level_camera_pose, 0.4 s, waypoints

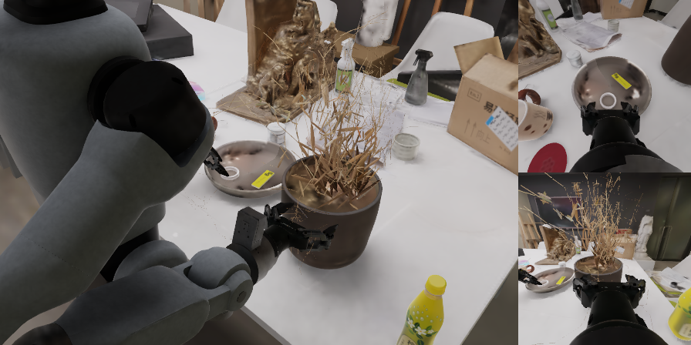R 114 594 674, 61 22 76, 78 0 -62, 102. L -101 768 1079, 57 80 18, 31 0 -95, 78. Camera 806, 0 59 81, 100 0 0
R529649419561522576578500438102 L475692520557580518531500405078

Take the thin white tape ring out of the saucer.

L478696521557580518531500405078
